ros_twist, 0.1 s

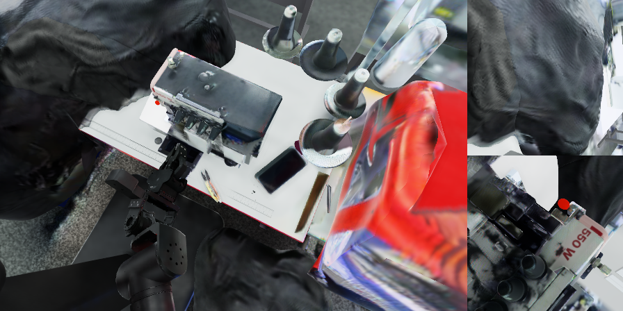R 348 -129 151, 95 20 -24, 31 -75 59, 0. L 363 334 307, 80 -20 -57, -26 -97 -2, 107. Camera 220 -345 783, 26 13 -96, 44 -90 0

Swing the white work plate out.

right_twist: {linear: {x: 0.022, y: 0.127, z: -0.120}, angular: {x: 1.42, y: 0.93, z: 0.00}}
right_gripper: {position: 0.000}
left_twist: {linear: {x: 0.000, y: 0.000, z: 0.000}, angular: {x: 0.00, y: 0.00, z: 0.00}}
left_gripper: {position: 0.107}
